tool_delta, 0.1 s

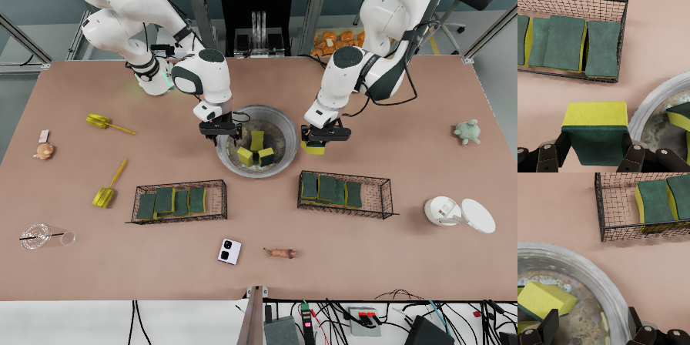R -146 788 404, -2 94 -33, -100 -2 2, 76. L 206 744 381, -2 99 -16, -100 -2 1, 57. Camera 931, -1 94 34, 100 1 0

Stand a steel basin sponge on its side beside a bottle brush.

R443425515501513502501 L578453535502473506460
